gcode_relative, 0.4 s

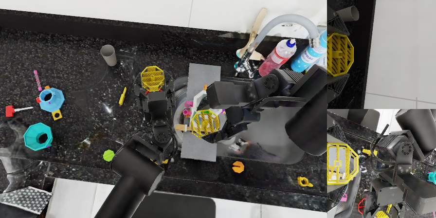R 334 -39 250, -12 48 -87, 97 25 0, 71. L 498 124 178, 93 24 -27, 25 -97 -1, 71. Camera 160 48 884, 31 4 -95, 12 -99 0

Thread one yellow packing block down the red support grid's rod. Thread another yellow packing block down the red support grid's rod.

T1 G91 G1 X0.0 Y0.0 Z0.0 A0.0 B0.0 C0.0 S54.9
T2 G91 G1 X-0.2 Y-0.1 Z-3.7 A0.0 B-0.6 C0.3 S55.3
